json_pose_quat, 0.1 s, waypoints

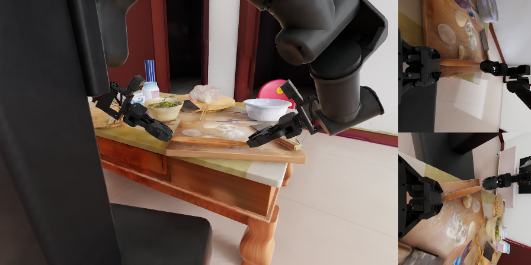R 208 -401 56, 16 81 -57, 98 -18 2, 0. L 185 -108 61, 8 -83 -56, -100 -9 -2, 0. Camera -467 -354 363, 90 18 -39, 20 -98 0
{"right": {"position": [0.208, -0.401, 0.056], "rotation": [0.291, -0.677, -0.570, -0.364], "gripper": 0.000}, "left": {"position": [0.185, -0.108, 0.061], "rotation": [0.312, 0.649, -0.598, 0.352], "gripper": 0.000}}

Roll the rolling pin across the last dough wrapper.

{"right": {"position": [0.198, -0.401, 0.054], "rotation": [0.295, -0.680, -0.570, -0.355]}, "left": {"position": [0.174, -0.107, 0.058], "rotation": [0.313, 0.652, -0.599, 0.344]}}
